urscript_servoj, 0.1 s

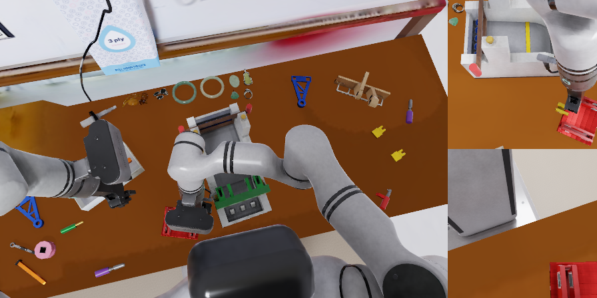R joints 82 122 -131 -52 -102 -82 86, 198 68 40, -27 9 -96, 33 94 0, 17. L joints -48 -62 93 109 79 105 -159, 267 177 267, 3 -26 -97, -100 -9 -1, 27. Camera 118 7 975, 25 -6 -97, -22 -97 0
servoj([1.4287, 2.1328, -2.2857, -0.9107, -1.7747, -1.4343, 1.5060]) # right
rq_move(189) # right
servoj([-0.8408, -1.0848, 1.6144, 1.9099, 1.3758, 1.8385, -2.7789]) # left
rq_move(150) # left

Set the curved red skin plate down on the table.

servoj([1.3084, 2.0516, -2.2483, -1.0529, -1.7400, -1.4078, 1.4735]) # right
rq_move(255) # right
servoj([-0.7844, -1.0560, 1.5822, 1.8928, 1.3659, 1.8508, -2.7234]) # left
